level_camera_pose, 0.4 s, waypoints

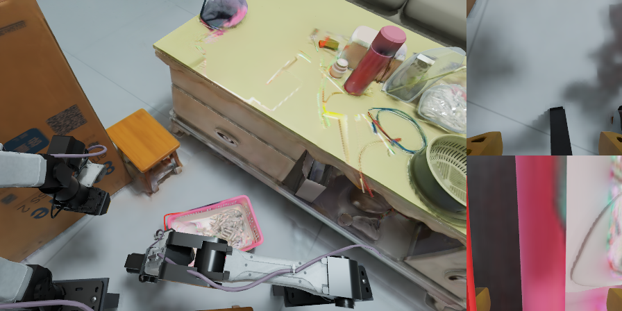R -83 991 139, 22 91 35, 89 -33 31, 63. L -307 695 218, 1 100 6, 99 0 -11, 51. Camera 1069, 10 86 49, 99 -11 0
R479748285522591535589467531063 L423674304501600506599500489051

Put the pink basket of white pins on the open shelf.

R479751287520592533590469531063 L423674304501600507599500489052
